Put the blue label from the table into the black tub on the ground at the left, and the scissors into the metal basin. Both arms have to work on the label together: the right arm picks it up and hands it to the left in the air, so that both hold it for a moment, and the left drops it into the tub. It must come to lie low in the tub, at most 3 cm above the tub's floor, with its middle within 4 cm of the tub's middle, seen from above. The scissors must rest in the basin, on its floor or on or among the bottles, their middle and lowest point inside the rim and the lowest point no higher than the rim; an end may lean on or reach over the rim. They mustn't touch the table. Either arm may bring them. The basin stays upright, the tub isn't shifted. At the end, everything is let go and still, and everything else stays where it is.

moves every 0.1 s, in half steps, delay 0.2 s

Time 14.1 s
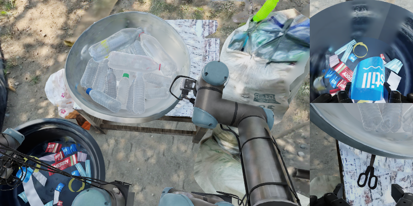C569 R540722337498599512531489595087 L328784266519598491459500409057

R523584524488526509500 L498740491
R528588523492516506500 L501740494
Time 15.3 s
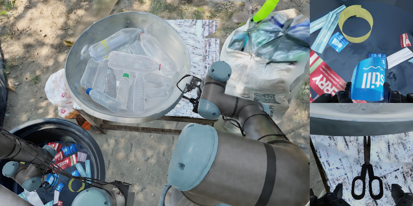C569 R545744341492600504546500589087 L327856265519598492459500409057

R500506500 L501528496
L500514498
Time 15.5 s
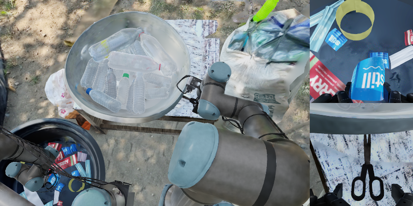C569 R545745341492600504546500589087 L327860265519598492459500409057

L500508498
L500504498
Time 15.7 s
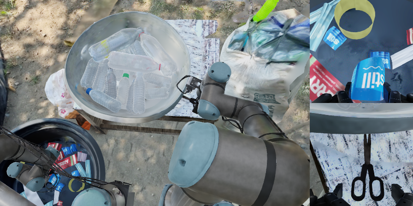C569 R545745341492600504546500589087 L327861265519598492459500409057

hold
hold
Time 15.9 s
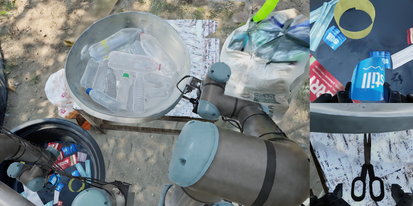C569 R545745341492600504546500589087 L327862265519598492459500409057

hold
hold
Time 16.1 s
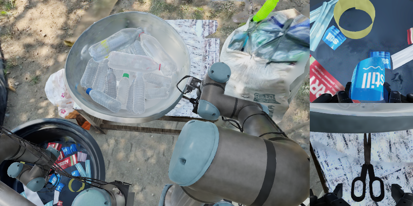C569 R545746341492600503546501589087 L327862264519598491459500409057

hold
R500500500500500500460 L500500500500500500531
R502500500500500500460 L500498500500500500531
R502500498500500500460 L500498500500500500531
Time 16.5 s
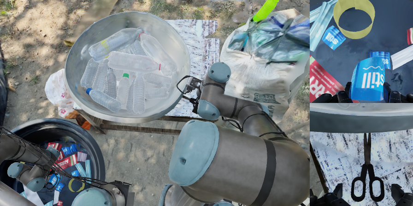C569 R545746341492600503546501589087 L327862264519598491459500409057

L500498500500500500531
R502500498500500500460 L500498500500500500530
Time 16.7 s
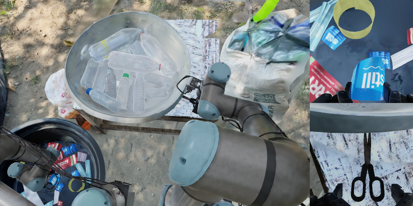C569 R545746341492600503546501589074 L327862264519598491459500409057

R502500498500500500460 L500496500500500500515
R502500498500500500460 L493472503
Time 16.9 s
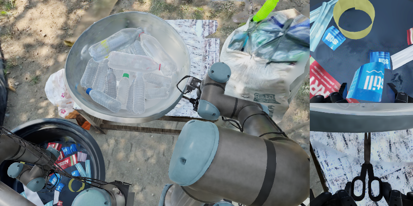C569 R545746341492600503546501589052 L328862264519598491459500409087

R502500498500500500460 L488448506
R502482492500500500460 L484412507
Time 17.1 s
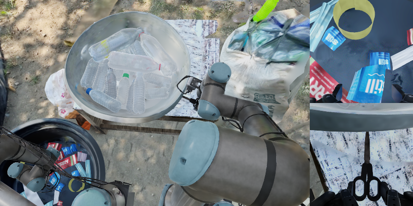C569 R545746341492600503546501589052 L328862264519598491459500409087

R501466488 L484386509
R501454469502496498490 L487354505
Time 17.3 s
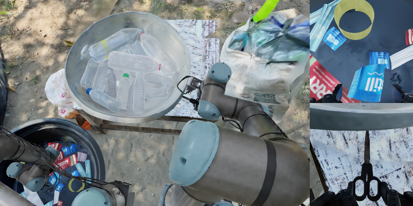C569 R545746341492600503546501589052 L327858265519598491459500409087

R504450456502494498490 L491330504
R505450442502490498490 L495314503
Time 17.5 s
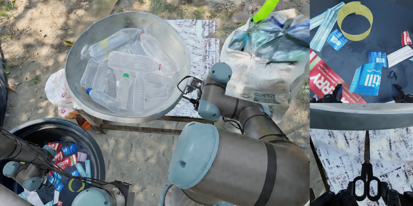C569 R546743340492600503546501589052 L326851265519598491459500409087

R507452432502490498490 L498304502
R512448421500488498490 L500300500
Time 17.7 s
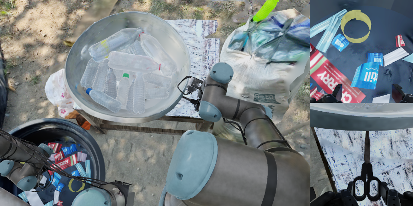C569 R546740337493600504545500589052 L325841265519598491459500409087

R514444411500486498490 L502298498
R517432399502486500490 L502312498
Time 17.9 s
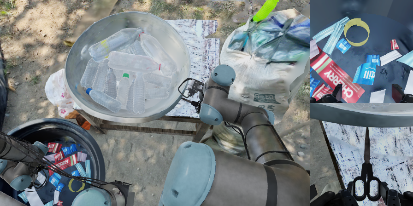C569 R546737333493600504543499590052 L325829266519598491459500409087

R519424391502484500490 L502326498
R509404389503484505490 L502360498
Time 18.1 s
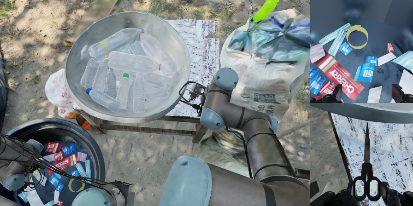C569 R547734327493600504540499591052 L325817266519598491459500409087

R496390390503484507490 L502390498
R457374420504488509490 L500428500
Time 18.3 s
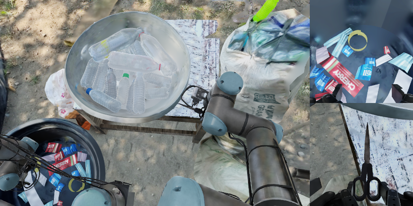C569 R549729321493600504537499593052 L325806266519598491459500409087

R420362447504492511490 L500456500
R379376493504500511490 L500476500
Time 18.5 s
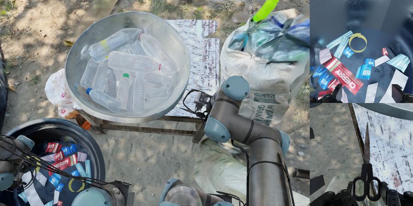C569 R548722314491599505534499594052 L325800265519598491459500409087

R347390531502504509490 L500488500
R326420563501508504490 L500494500
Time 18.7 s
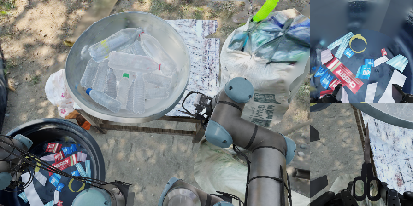C569 R543714312489599505533499594052 L325798265519598491459500409087

R313444582500510502490
R306468595498512500490
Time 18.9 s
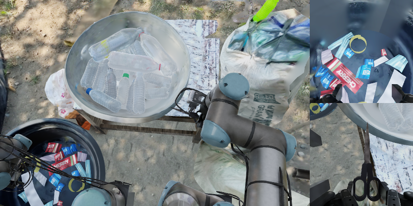C569 R534708314487599506534499594052 L325797265519598491459500409087

R304484605498512498490
R301500608497512497490
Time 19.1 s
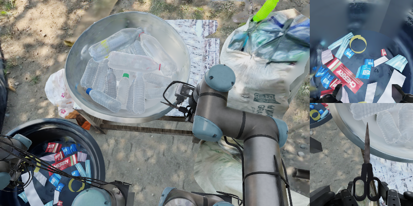C569 R523705319487599506536499593052 L325797265519598491459500409087

R300510610497512495490
R301520608497510495490
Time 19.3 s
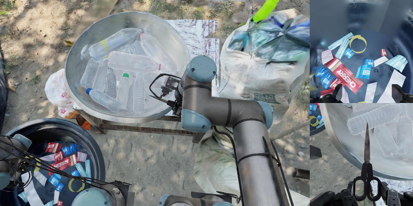C569 R511704326488599505539500592052 L325797265519598491459500409087

R299528608497510495490
R299536606499508496490
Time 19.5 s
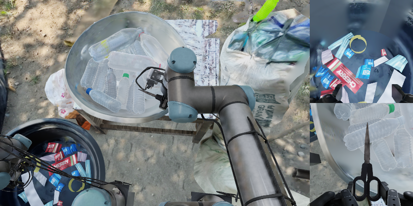C569 R500705332489599505541500591052 L325797265519598491459500409087

R300542604499508496490
R305548601499508496490
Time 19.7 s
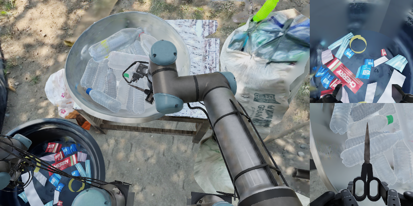C569 R488706339490599504543500590052 L325797265519598491459500409087

R310550596499508496490
R338556580498506498490
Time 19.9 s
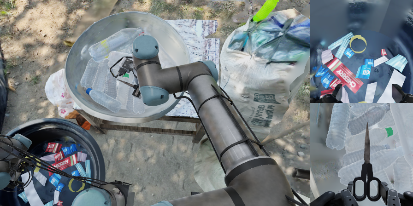C569 R479708344491599504544500590052 L325797265519598491459500409087

R366560566
R403568546
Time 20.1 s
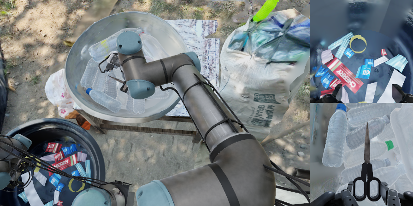C569 R466712351492600504546500589052 L325797265519598491459500409087

R434576530
R457576517
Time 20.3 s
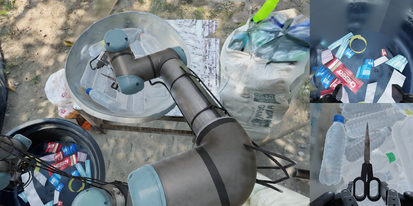C569 R458716354492600504546500589052 L325797265519598491459500409087

R473576510
R482556506
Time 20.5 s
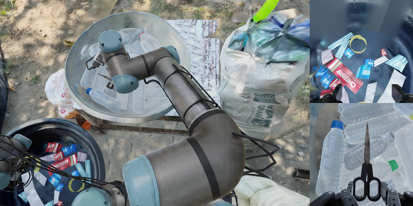C569 R455720356492600504546500589052 L325797265519598491459500409087

R489540502
R494524501
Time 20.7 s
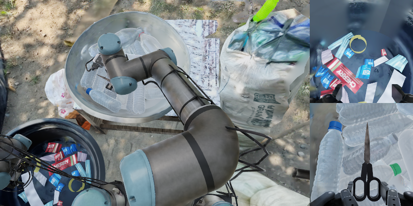C569 R454724357492600504546500589052 L325797265519598491459500409087

R496512499
R496506499
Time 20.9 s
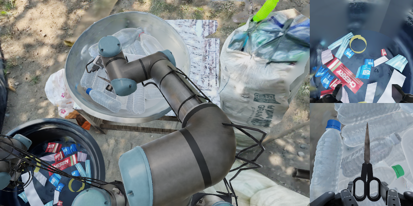C569 R453726357492600504546500589052 L325797265519598491459500409087

R496504499
hold
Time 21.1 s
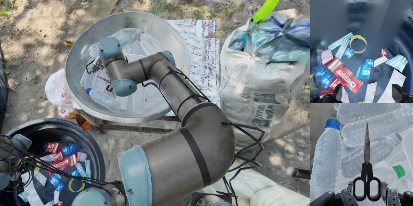C569 R453727357492600504546500589052 L325797265519598491459500409087

hold
hold
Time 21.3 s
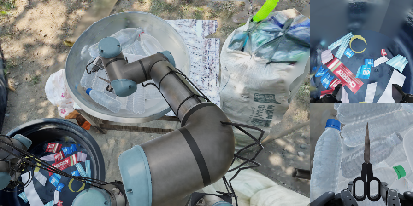C569 R453727357492600504546500589052 L325797265519598491459500409087

hold
hold
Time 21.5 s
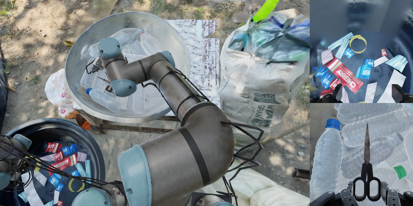C569 R453727357492600504546500589052 L325797265519598491459500409087

hold
R502498502500500500521
R502498500500500500521
R502498500500500500521
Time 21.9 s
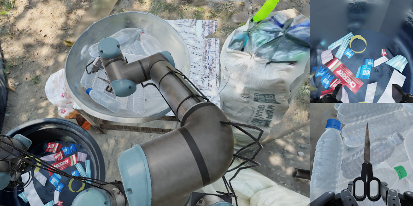C569 R453727357492600504546500589052 L325797265519598491459500409087

R502498500500500500521
R502496500500500500519
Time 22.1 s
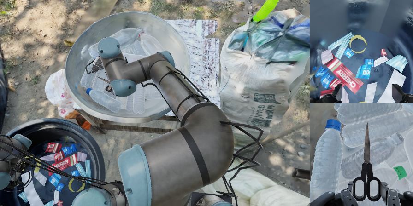C569 R453727357492600504546500589053 L325797265519598491459500409087

hold
R500468500
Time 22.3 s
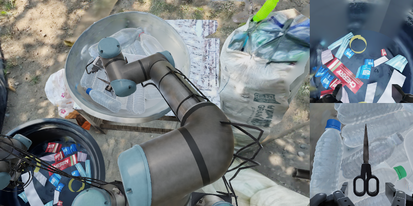C569 R453727357492600504546500589072 L325797265519598491459500409087

R500438500
R512398492
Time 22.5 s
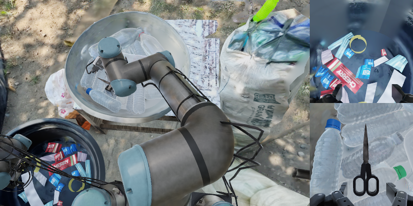C569 R453727357492600504546500589072 L325797265519598491459500409087

R522366486
R535344479
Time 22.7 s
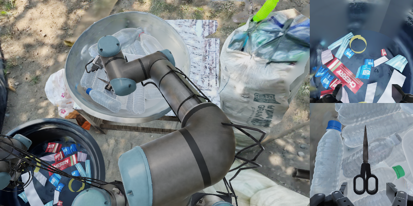C569 R453723357492600504546500589072 L325797265519598491459500409087

R545330473
R543350473
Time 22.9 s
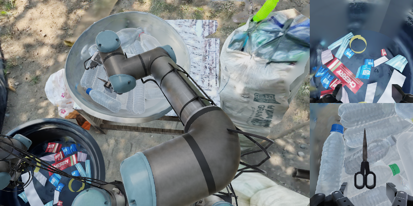C569 R454715356492600504546500589072 L325797265519598491459500409087

R538372476
R527412481
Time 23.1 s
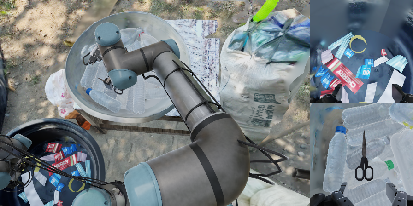C569 R457704354492600504546500589072 L325797265519598491459500409087

R517444488
R510470494
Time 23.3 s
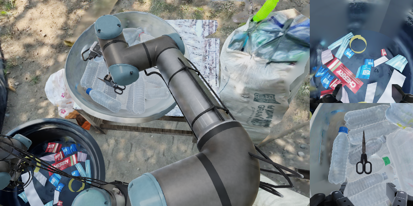C569 R459697353492600504546500589072 L325797265519598491459500409087

R505484497
R502492498
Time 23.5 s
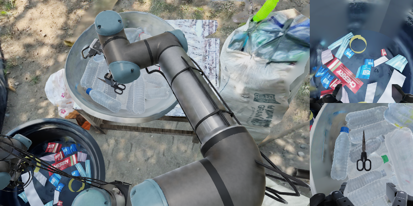C569 R460694352492600504546500589072 L325797265519598491459500409087

hold
hold
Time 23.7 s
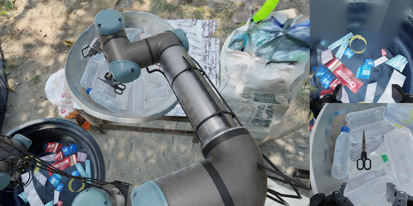C569 R461694352492600504546500589072 L325797265519598491459500409087

hold
hold
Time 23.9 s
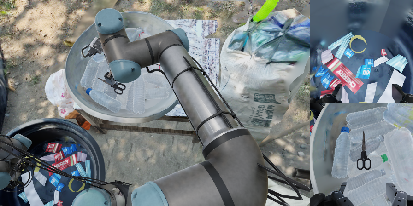C569 R461693352492600504546500589072 L325797265519598491459500409087

hold
hold
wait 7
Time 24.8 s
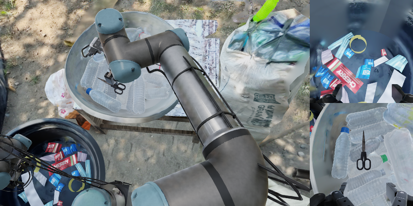C569 R461693352492600504546500589072 L325797265519598491459500409087

hold
hold
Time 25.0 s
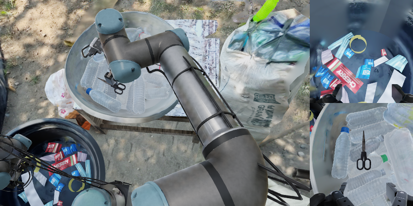C569 R461693352492600504546500589072 L325797265519598491459500409087

hold
hold
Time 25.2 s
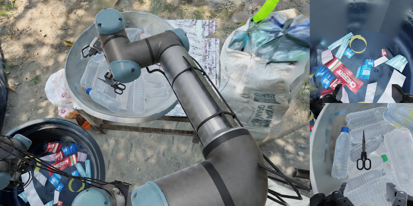C569 R461693352492600504546500589072 L325797265519598491459500409087

hold
hold
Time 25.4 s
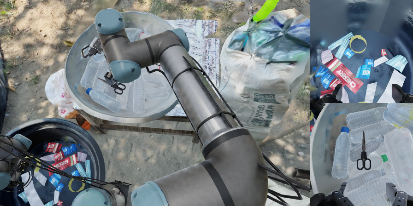C569 R461693352492600504546500589072 L325797265519598491459500409087

hold
hold
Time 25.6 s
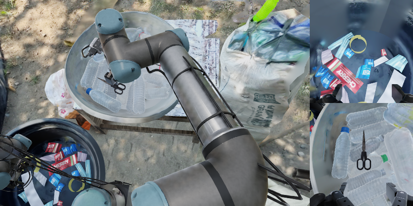C569 R461693352492600504546500589072 L325797265519598491459500409087

done
